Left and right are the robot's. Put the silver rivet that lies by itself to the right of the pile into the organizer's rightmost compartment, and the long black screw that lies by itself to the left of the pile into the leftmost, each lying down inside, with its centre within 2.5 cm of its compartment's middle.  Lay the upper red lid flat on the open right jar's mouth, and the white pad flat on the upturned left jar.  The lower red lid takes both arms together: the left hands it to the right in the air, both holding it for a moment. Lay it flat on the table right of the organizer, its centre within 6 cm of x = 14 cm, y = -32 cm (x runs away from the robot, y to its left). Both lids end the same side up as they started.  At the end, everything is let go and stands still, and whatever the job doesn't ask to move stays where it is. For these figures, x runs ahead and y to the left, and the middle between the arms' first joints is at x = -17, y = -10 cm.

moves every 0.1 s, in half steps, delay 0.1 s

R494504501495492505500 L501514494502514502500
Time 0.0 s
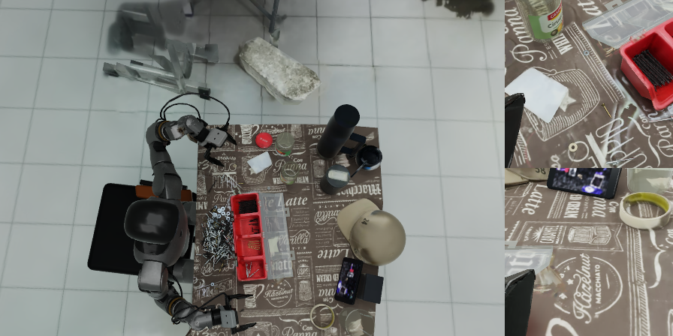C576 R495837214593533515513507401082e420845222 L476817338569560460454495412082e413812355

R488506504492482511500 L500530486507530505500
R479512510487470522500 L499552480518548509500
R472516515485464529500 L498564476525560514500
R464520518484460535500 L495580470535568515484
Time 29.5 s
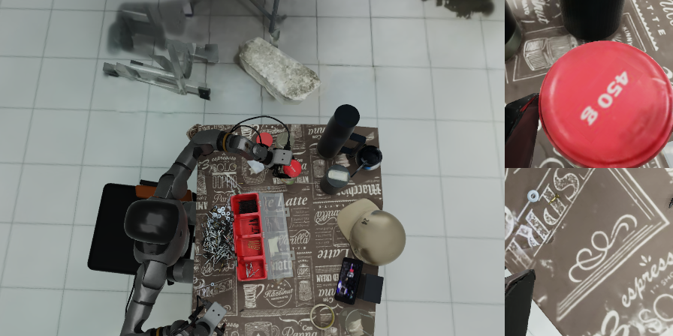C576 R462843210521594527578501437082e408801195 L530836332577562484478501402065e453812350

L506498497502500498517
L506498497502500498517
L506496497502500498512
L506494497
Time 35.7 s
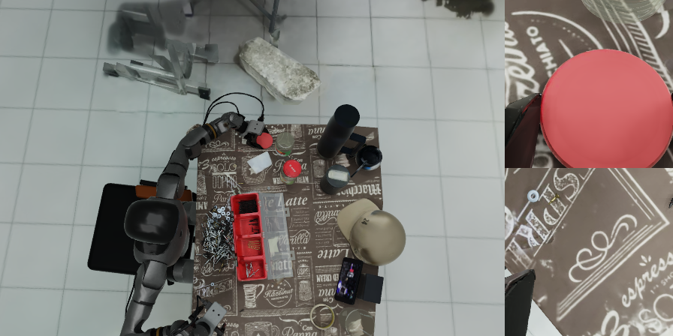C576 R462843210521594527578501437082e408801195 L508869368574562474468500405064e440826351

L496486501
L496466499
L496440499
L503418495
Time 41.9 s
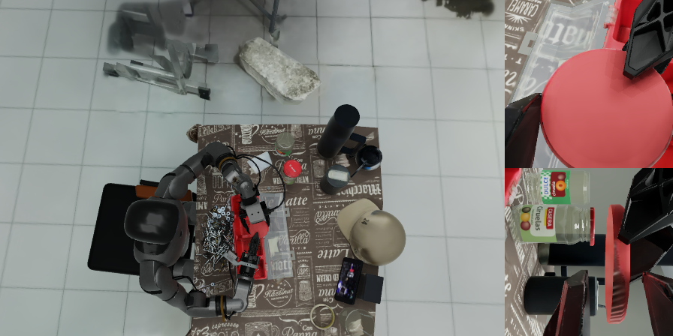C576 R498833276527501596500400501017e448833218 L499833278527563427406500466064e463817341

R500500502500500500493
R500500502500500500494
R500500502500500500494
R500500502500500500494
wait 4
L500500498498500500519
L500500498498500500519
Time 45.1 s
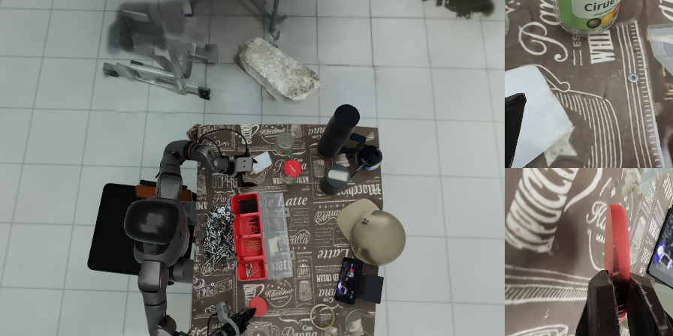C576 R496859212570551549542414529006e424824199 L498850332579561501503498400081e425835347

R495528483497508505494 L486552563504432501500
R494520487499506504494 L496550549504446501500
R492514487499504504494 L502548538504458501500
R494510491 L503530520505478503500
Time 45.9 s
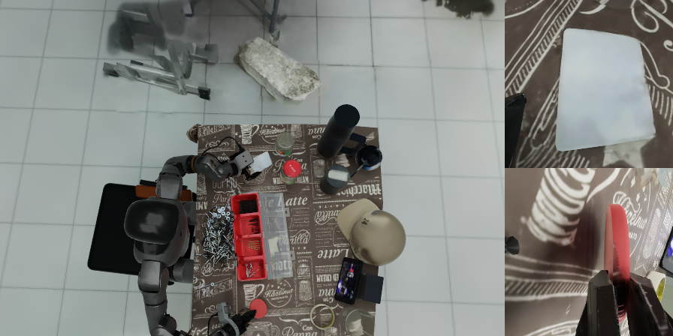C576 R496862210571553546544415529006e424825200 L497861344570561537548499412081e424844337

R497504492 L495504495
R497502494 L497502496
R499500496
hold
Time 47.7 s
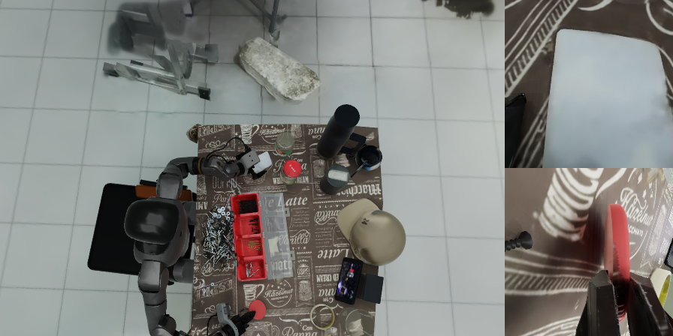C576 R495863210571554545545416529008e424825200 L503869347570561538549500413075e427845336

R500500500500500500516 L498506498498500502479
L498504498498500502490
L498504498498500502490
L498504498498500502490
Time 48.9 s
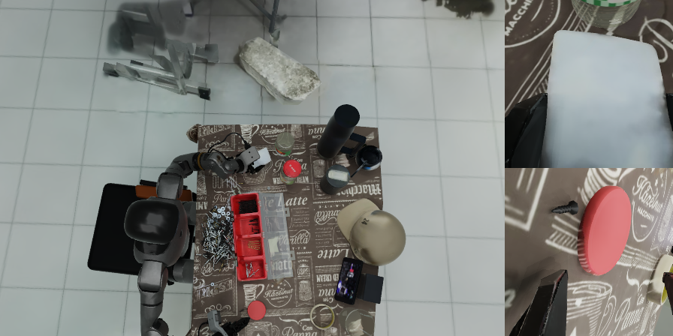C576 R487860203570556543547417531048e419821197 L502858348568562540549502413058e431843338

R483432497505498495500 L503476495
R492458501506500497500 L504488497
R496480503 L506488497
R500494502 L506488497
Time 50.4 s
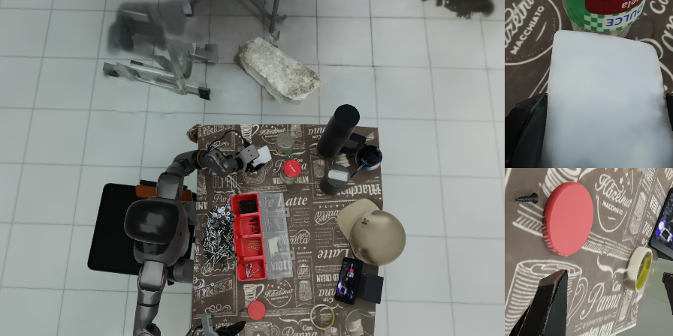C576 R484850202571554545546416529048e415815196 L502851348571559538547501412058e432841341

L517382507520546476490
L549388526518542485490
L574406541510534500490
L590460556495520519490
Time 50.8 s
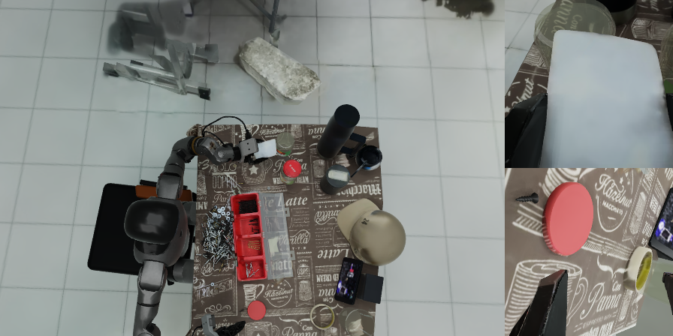C576 R484850202571554545546416529048e415815196 L508831349586546523521508403058e434829350

L594506566483512531490
L570544555481508530490
L542566548484504527490
L517568530493502517490
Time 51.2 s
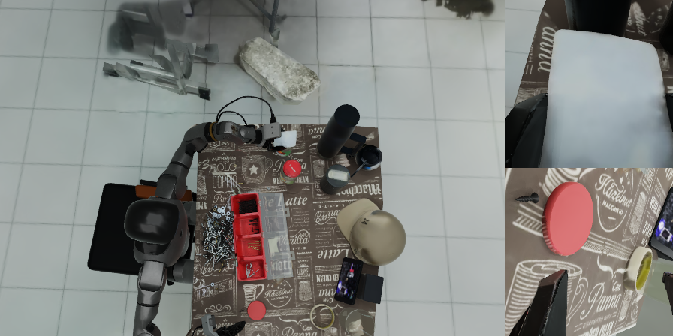C576 R484850202571554545546416529048e415815196 L524828356582557509509502400058e446814353

L510548521497500507490
L502530514
L501520508
L501508508
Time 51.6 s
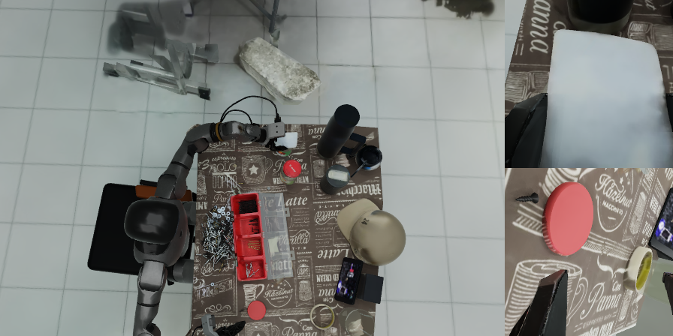C576 R484850202571554545546416529048e415815196 L525837358579562506507500400058e447814352

L501500506
L499500506500498500525
L501500506500498500525
L501498506500498500517
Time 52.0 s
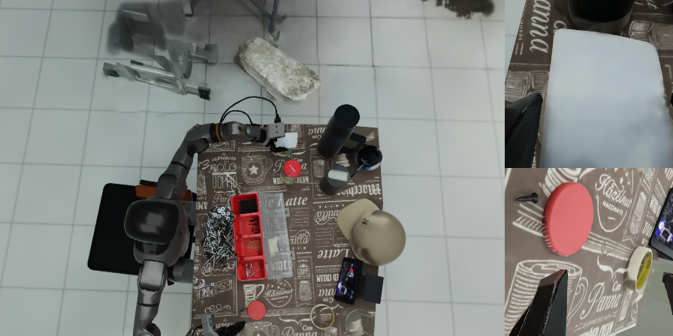C576 R484850202571554545546416529048e415815196 L525838358579561506507500400072e447814352

L501498506
L499498504
L501498504
hold
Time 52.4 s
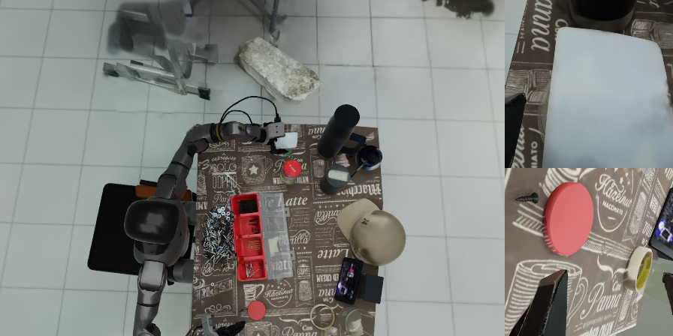C576 R484850202571554545546416529048e415815196 L525838359579561506508500400081e447814352

L482486501
L465470496
L442454491
L437436484
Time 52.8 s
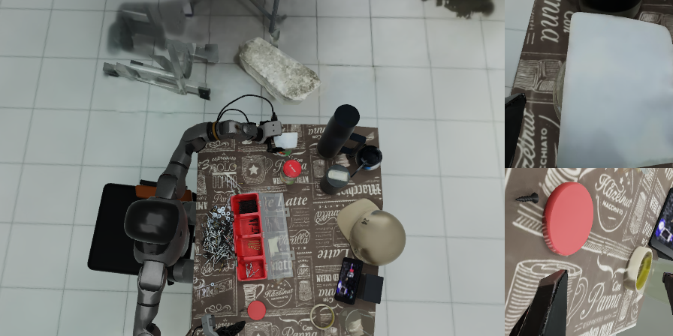C576 R484850202571554545546416529048e415815196 L521836360578562508509501400081e444814354

L441438485
L455440485497504494500
L474462490
L487482494
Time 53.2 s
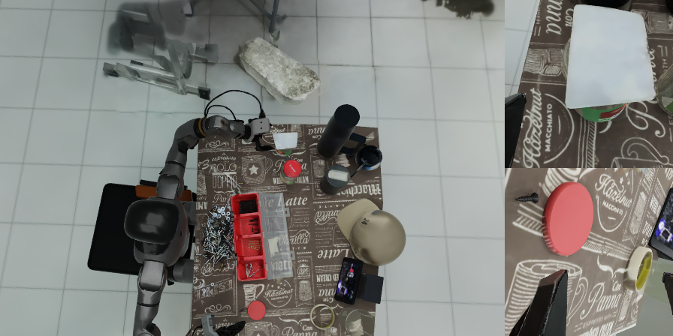C576 R484850202571554545546416529048e415815196 L512827359579561507509500400081e438813355

L495496497
L497502496
L497502496
L497502496
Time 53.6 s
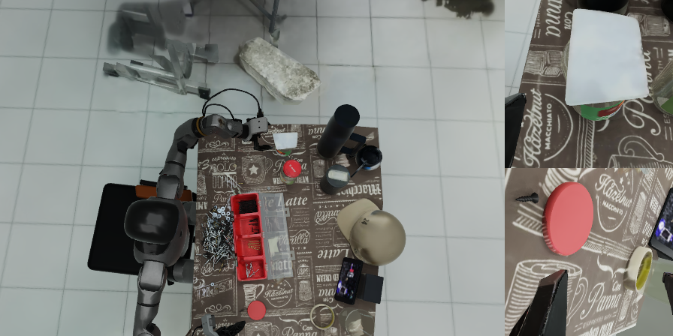C576 R484850202571554545546416529048e415815196 L511826358579561507508500400081e437813355

hold
hold
hold
hold
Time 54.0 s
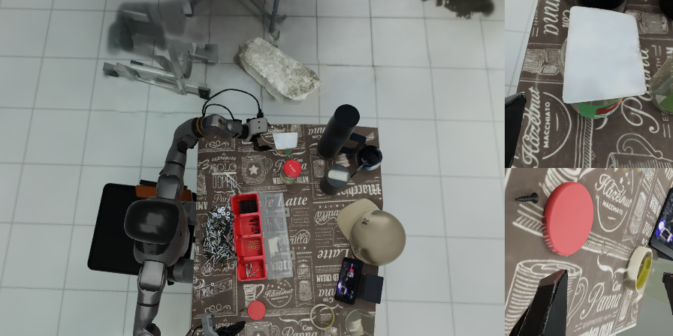C576 R484850202571554545546416529048e415815196 L511826358579561506508500400081e437812356

hold
hold
hold
hold
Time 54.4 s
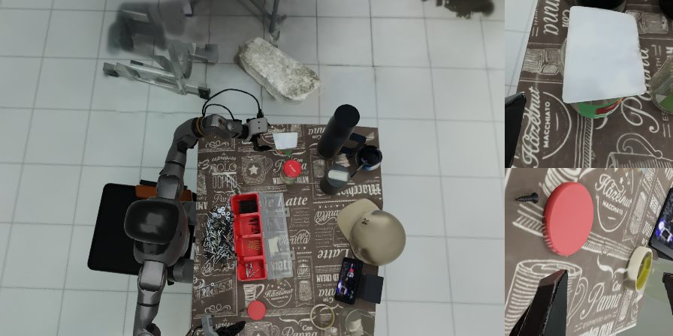C576 R484850202571554545546416529048e415815196 L511826358579561506508500400081e437812356

hold
hold
hold
hold
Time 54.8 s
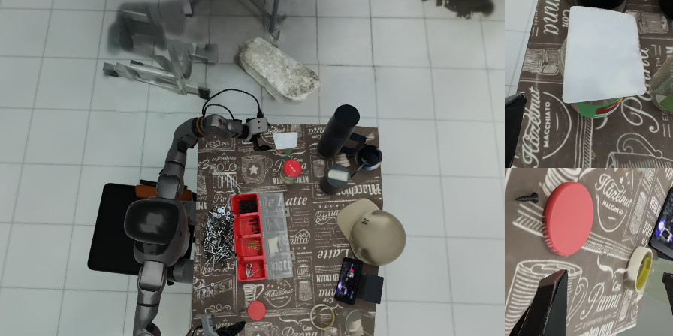C576 R484850202571554545546416529048e415815196 L511826358579561506508500400081e437812356

hold
hold
hold
hold
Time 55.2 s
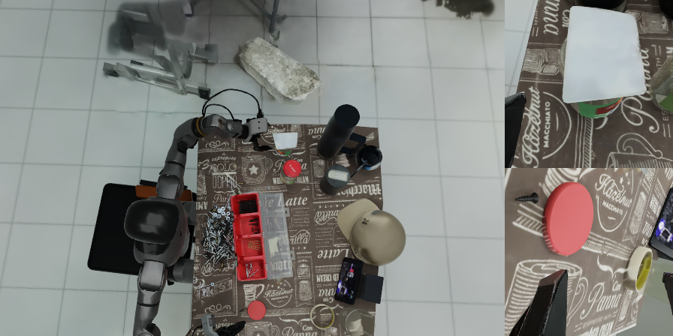C576 R484850202571554545546416529048e415815196 L511826358579561506508500400081e437812356

done
